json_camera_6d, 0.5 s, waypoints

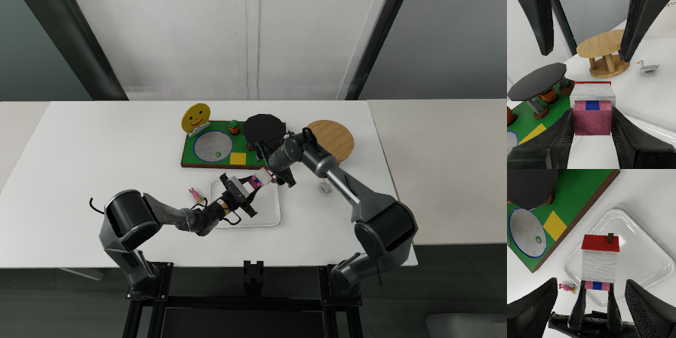R 44 2 835, -32 27 91, 61 79 -2, 73. L -1 50 878, 67 -47 57, 63 77 -11, 38. Camera 907, 0 -52 -86
{"right": {"position": [0.044, 0.002, 0.835], "rotation": [0.726, -0.545, 0.420, 0.608, 0.794, -0.020], "gripper": 0.073}, "left": {"position": [-0.001, 0.050, 0.878], "rotation": [0.387, -0.435, -0.813, 0.631, 0.768, -0.110], "gripper": 0.038}}

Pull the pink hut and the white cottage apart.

{"right": {"position": [0.047, -0.021, 0.796], "rotation": [0.693, -0.569, 0.443, 0.588, 0.802, 0.110], "gripper": 0.073}, "left": {"position": [-0.010, 0.044, 0.856], "rotation": [0.079, -0.671, -0.737, 0.700, 0.564, -0.438], "gripper": 0.025}}
